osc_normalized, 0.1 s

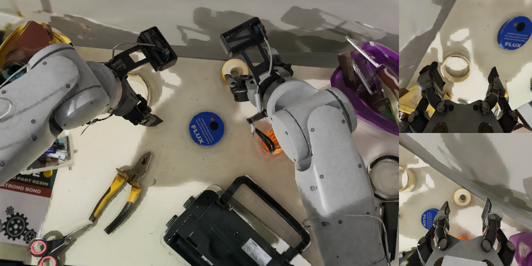R 522 -69 62, 57 34 -75, 51 -86 1, 77. L 464 124 46, 22 -28 -94, -78 -62 0, 104. Camera 224 3 925, 20 1 -98, 5 -100 0

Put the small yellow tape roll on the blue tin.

[0.004, 0.025, -0.021, 0.000, 0.005, 0.015, -0.26, 0.014, 0.039, -0.012, 0.000, 0.000, 0.000, -0.73]
